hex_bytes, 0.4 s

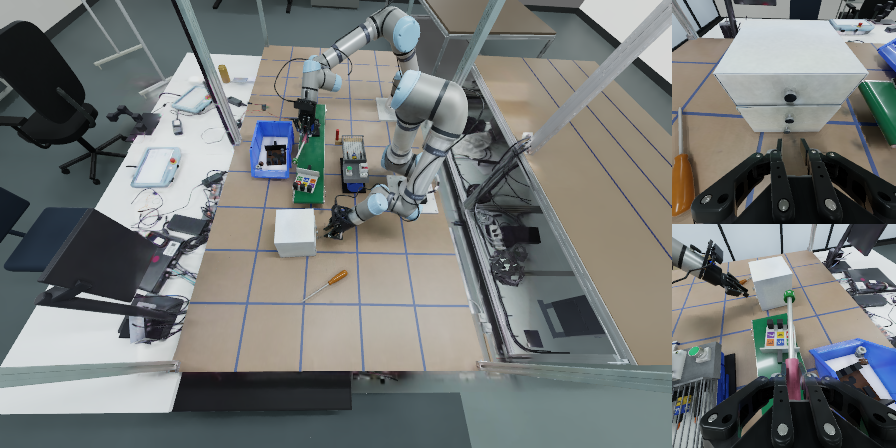R -116 803 921, -11 80 -59, -97 3 23, 20. L 0 957 488, -65 76 -4, -6 0 100, 31. Camera 1032, 4 87 49, 100 -5 0

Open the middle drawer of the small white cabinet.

8F82987AA82B839766FF3800800800800800800A47
